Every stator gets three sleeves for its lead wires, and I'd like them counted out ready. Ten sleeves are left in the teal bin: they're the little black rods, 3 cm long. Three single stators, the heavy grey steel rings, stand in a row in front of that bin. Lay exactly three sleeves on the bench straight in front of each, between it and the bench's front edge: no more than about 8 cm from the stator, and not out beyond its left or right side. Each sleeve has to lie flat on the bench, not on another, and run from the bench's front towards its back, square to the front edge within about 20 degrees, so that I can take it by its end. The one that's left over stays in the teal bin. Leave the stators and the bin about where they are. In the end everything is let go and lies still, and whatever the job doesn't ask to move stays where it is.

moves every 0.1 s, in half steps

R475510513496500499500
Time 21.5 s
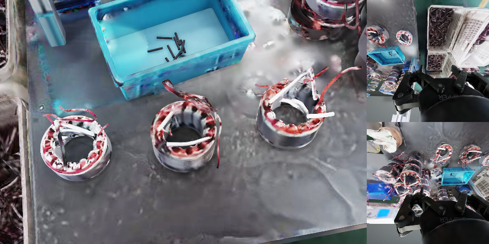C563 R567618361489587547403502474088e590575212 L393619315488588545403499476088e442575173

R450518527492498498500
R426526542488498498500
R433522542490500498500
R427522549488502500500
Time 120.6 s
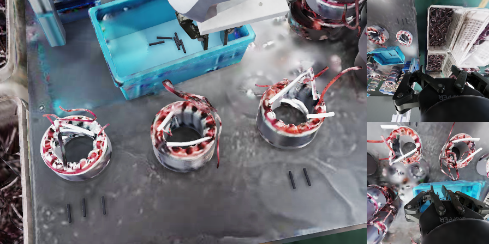C563 R508682383499600496404498471032e561554298 L393619315488588545403499476088e442575173

R433506582505498497500
R446506567503500495500
R451530560503500495500
R456554555504500493500
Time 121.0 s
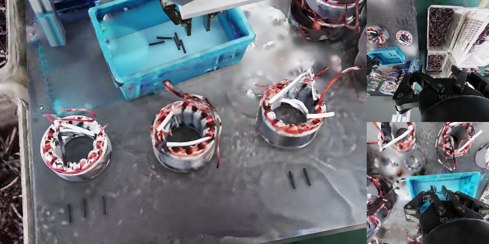C563 R501683391497600498405497470032e557558305 L393619315488588545403499476088e442575173

R456574557505498493500
R464562550505498495500
R469574545505500495500
R476580538505500495500
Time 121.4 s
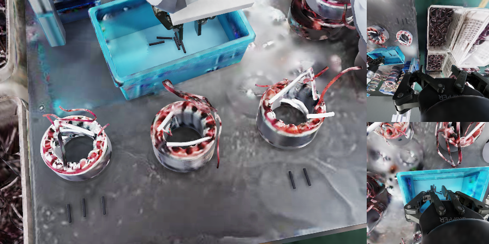C563 R497693396497600498405497470032e552563313 L393619315488588545403499476088e442575173

R479584533505500495500
R482572529505500493500
R485566524505500493500
R487556522505500493500
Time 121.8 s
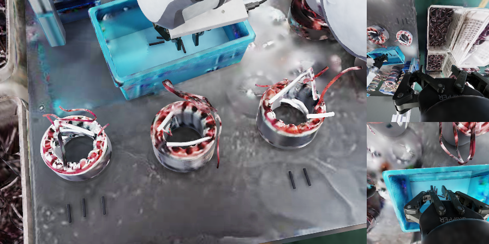C563 R496703397497600497405497470032e549568318 L393619315488588545403499476088e442575173

R490550518505500495500
R493542517505500495500
R493536517505500495500
R495530517505500495500
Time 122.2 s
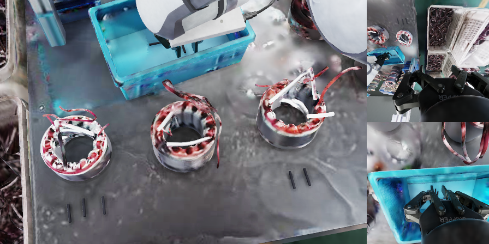C563 R496709397497600497405497470032e548571321 L393619315488588545403499476088e442575173

R495526517505500495500
R495520517505500495500
R495518517505500493500
R495518517505500493500
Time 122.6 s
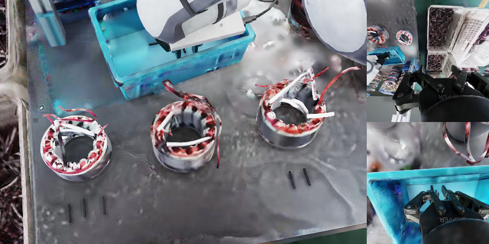C563 R496712397497600497405497470032e547572322 L393619315488588545403499476088e442575173

R495518517505500493500
R495518515505500495500
R495516515507500495500
R495516515507500495500
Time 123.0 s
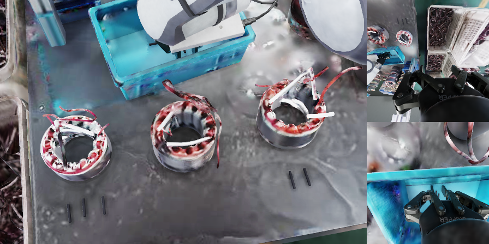C563 R496713397497600497405497470032e547573323 L393619315488588545403499476088e442575173

R497512516505500495500
R497510514505500493500
R497508514505500493500
R495506513505500493500
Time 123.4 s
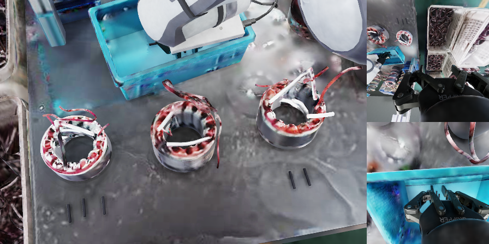C563 R496714397498600498405497470032e547573323 L393619315488588545403499476088e442575173

R495506513505500495500
R494506511505500495500
R496506509
R498504508
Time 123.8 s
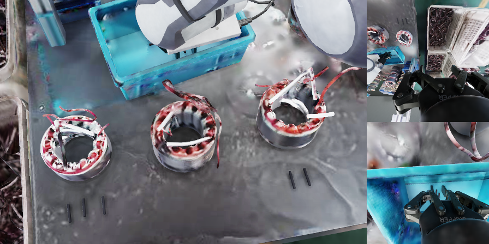C563 R495714398500600500405500470032e546574323 L393619315488588545403499476088e442575173

R499504504
R502504502
R502504500
R502504498
R502504498
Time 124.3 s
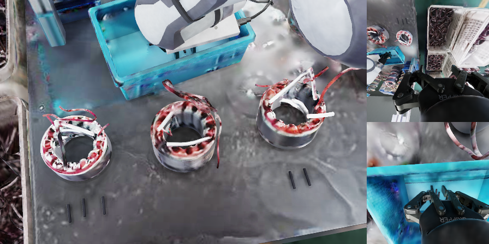C563 R495714399500600500405500470032e545574323 L393619315488588545403499476088e442575173

R502504498498500500468
R502504498498500500468
R502504498498500500469
R503500495498500500485
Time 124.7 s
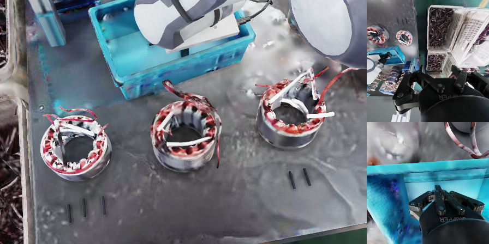C563 R494714399500600501405500470004e545574323 L393619315488588545403499476088e442575173

R504498493
R504498493
R504478493
R504458491
R499422494
R495384497
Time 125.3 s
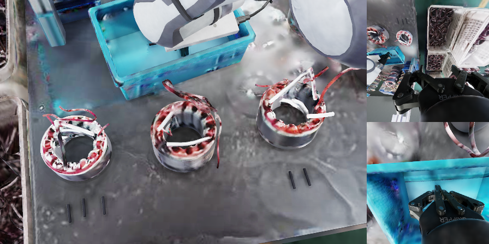C563 R494712400500600501405500470004e546573322 L393619315488588545403499476088e442575173

R490350500
R486330499
R482344496
R479368494
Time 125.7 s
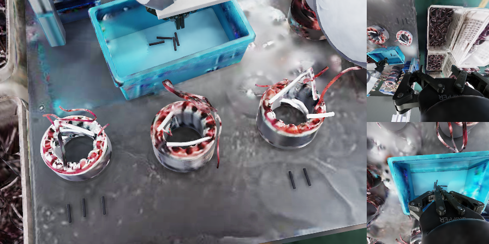C563 R492693404501600501405501470004e548568317 L393619315488588545403499476088e442575173

R484412487
R489448484
R494472480
R494480478
